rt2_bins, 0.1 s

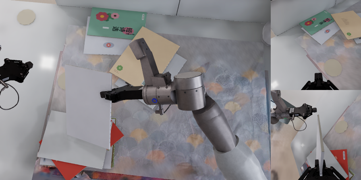R 406 133 216, 4 87 -50, 57 -43 -70, 5. L 505 403 141, 65 -52 -56, -62 -78 0, 0. Camera 163 19 962, 33 3 -94, 10 -99 0

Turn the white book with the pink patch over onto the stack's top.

0 118 137 115 129 156 123 255 128 128 128 128 128 128 255
